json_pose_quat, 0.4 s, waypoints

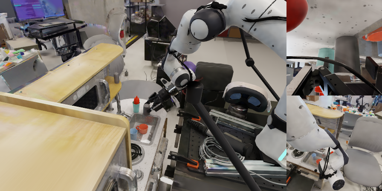R 581 -277 109, 67 41 -62, -52 85 0, 66. Camera 312 586 747, 28 -81 -52, -95 -32 0
{"arm": {"position": [0.581, -0.277, 0.109], "rotation": [0.419, -0.246, 0.866, 0.118], "gripper": 0.066}}

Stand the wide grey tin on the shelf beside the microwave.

{"arm": {"position": [0.584, -0.277, 0.103], "rotation": [0.405, -0.237, 0.876, 0.111], "gripper": 0.067}}
